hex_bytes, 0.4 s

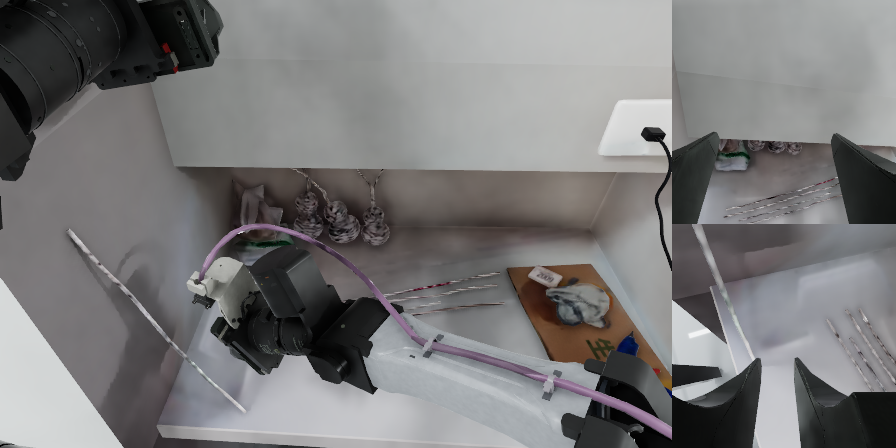R -138 539 368, -76 52 39, 38 -14 92, 24. L -149 118 404, 14 -6 99, 97 -21 -15, 87. Camera 720, 0 65 76, 100 0 0

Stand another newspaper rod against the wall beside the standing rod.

61E98C79A8E060F748B82800800800800800800000
